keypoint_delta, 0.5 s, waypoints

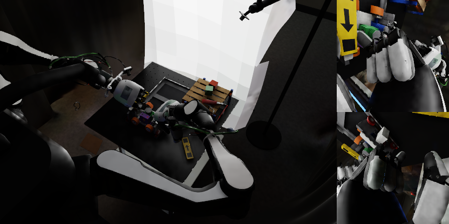R 13 809 564, -20 92 -34, 57 -17 -80, 39, tips 36 103 71, 37 39 76, 23 74 6, 39 72 -7, 54 70 -19. L -139 822 742, 3 100 0, 86 -2 -52, 24, tips 36 -98 73, 36 -48 76, 19 -74 13, 34 -73 -1, 49 -73 -14. Camera 899, 0 77 64, 100 0 0

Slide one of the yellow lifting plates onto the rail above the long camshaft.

R500500500496501505503499495t500500500i500501500 L498500497479501511520500487t500500500i500500500l500500500
